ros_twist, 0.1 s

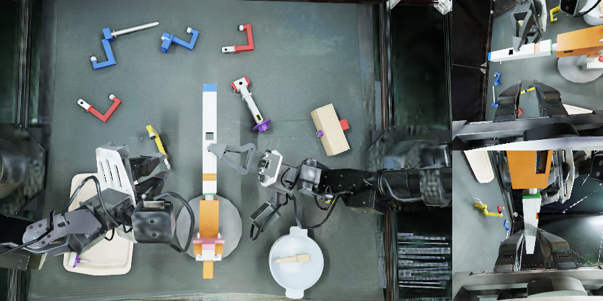R 34 -7 176, 27 96 -1, 0 1 100, 24. L 4 82 189, 41 -55 -73, -89 -7 -45, 25. Camera -3 -2 699, 7 -5 -100, 0 -100 5

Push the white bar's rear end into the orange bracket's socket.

right_twist: {linear: {x: 0.000, y: 0.000, z: 0.000}, angular: {x: 0.00, y: 0.00, z: 0.00}}
right_gripper: {position: 0.000}
left_twist: {linear: {x: 0.000, y: 0.000, z: 0.000}, angular: {x: 0.00, y: 0.00, z: 0.00}}
left_gripper: {position: 0.026}
